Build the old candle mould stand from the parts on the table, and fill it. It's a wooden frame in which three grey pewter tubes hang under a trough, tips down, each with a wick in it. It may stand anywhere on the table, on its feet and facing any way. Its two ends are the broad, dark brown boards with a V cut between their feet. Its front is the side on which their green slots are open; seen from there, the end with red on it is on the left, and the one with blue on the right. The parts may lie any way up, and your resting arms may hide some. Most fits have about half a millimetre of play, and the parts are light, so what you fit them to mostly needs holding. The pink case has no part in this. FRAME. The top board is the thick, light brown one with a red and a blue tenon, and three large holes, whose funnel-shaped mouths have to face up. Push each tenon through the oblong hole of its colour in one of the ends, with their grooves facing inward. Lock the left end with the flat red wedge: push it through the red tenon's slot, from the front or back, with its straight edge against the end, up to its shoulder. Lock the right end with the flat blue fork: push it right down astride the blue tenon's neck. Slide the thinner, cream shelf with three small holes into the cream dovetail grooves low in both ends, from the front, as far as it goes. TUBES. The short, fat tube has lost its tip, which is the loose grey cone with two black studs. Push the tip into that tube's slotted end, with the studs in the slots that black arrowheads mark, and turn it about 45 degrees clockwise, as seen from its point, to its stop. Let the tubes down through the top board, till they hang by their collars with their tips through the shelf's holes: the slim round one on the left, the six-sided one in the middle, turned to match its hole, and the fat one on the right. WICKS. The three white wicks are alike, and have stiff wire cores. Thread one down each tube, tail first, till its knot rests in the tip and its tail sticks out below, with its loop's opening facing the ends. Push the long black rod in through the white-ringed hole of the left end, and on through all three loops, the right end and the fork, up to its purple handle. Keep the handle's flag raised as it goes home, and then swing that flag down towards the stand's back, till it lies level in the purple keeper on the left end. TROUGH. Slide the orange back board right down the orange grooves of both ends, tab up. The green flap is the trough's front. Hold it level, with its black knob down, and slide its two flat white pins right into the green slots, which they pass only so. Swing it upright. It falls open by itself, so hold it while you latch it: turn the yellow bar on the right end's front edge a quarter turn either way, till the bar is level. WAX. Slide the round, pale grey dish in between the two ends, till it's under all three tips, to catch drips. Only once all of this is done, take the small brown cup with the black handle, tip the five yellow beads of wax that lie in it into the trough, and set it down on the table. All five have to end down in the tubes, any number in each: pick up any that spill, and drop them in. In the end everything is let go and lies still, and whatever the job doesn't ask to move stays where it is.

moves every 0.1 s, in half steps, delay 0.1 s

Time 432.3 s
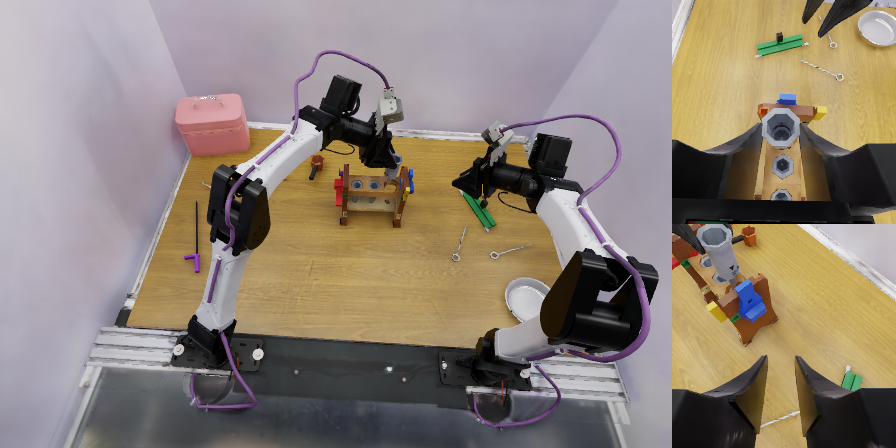C557 R572661388434538564570500572029 L535657398592538500501497400037

L509484487509510491490
L509474485509510491490
L507472485509510491490
L507474485507510491490
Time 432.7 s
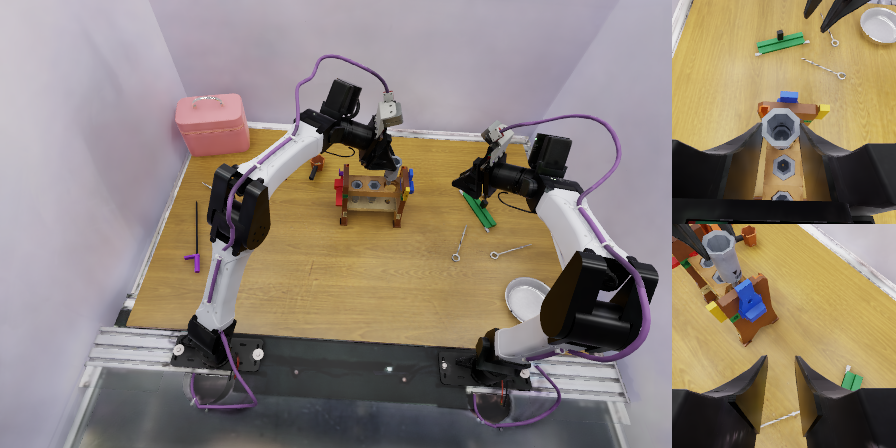C557 R572661388434538564570500572029 L535659398592538500501497400037

L507474485507510491490
L507476483508510493490
L505478484506508494490
L503484486502508494490
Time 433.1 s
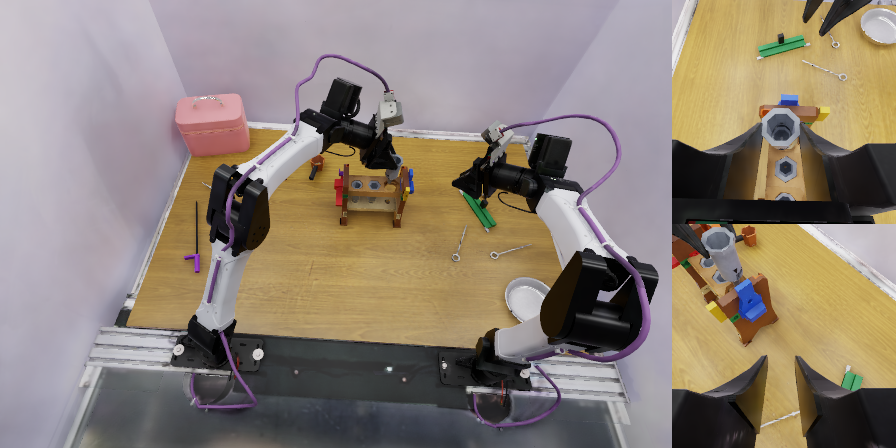C557 R572661388434538564570500572029 L536658398593537500499501400037

L501492490500506496490
hold
L500508502
L498508504
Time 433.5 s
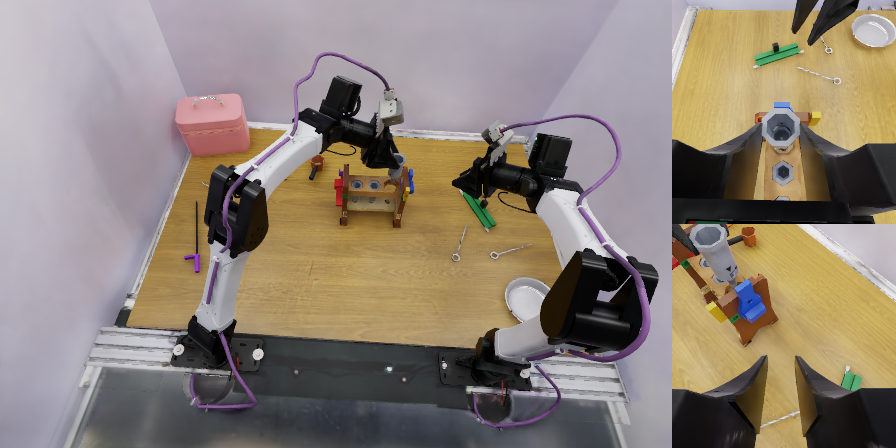C557 R572661388434538564570500572029 L537655396594534497496502400037

L498508504
L498508504
L498508504
L498508504
L500508504
L500508502
L500508502
L500508502
L500508502
L500508502
L500506502
L500508502
L500506502
L500506502
L500504502
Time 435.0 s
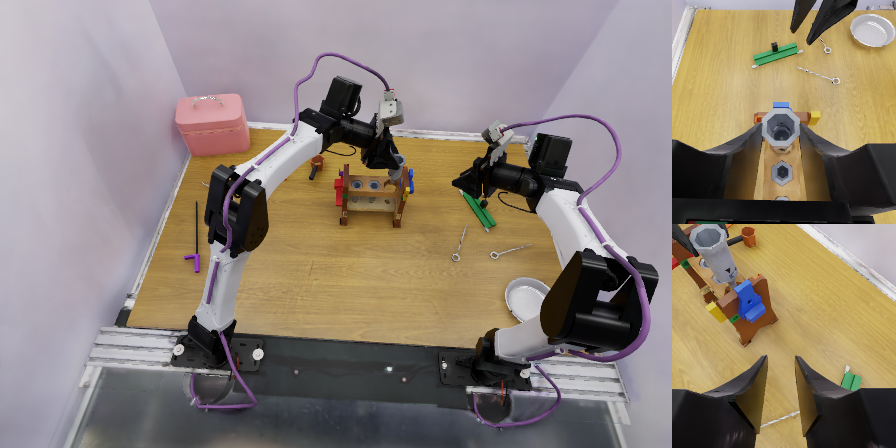C557 R572661389434538564570500572029 L537655396594535496496502400037

hold
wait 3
L500516502
L498532504
L498544504
